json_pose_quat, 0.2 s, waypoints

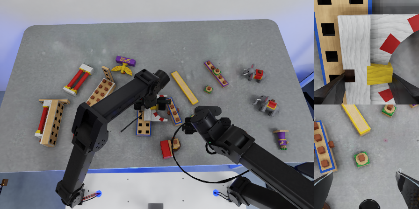R 251 -180 141, 61 0 -79, -2 -100 -1, 78. L 348 19 28, 0 0 -100, -3 -100 0, 53. Camera 5 -8 847, 41 0 -91, -1 -100 0
{"right": {"position": [0.251, -0.180, 0.141], "rotation": [0.001, -0.947, 0.009, -0.320], "gripper": 0.078}, "left": {"position": [0.348, 0.019, 0.028], "rotation": [0.002, -1.000, 0.015, 0.000], "gripper": 0.053}}

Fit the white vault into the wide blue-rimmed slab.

{"right": {"position": [0.250, -0.179, 0.141], "rotation": [-0.001, -0.947, 0.009, -0.322], "gripper": 0.053}, "left": {"rotation": [0.000, -1.000, 0.016, 0.004], "gripper": 0.066}}
